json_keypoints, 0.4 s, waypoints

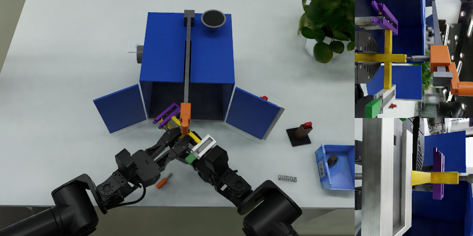R 513 21 55, 68 66 -31, 70 -71 1, 35. L 492 -2 136, 70 -71 -7, -71 -70 -1, 14. Camera 159 4 871, 46 2 -89, 1 -100 -1
{"right": {"points": [430.7, -58.3, 92.3, 493.3, 40.6, 54.2, 531.7, 1.3, 54.9]}, "left": {"points": [407.4, 82.9, 144.4, 479.6, -14.1, 136.2, 503.9, 10.0, 136.7]}}

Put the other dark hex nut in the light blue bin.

{"right": {"points": [380.8, -108.3, 92.4, 456.2, -22.5, 54.4, 470.0, -36.9, 54.7]}, "left": {"points": [406.9, 82.7, 145.9, 484.1, -9.1, 136.4, 498.3, 5.0, 136.6]}}
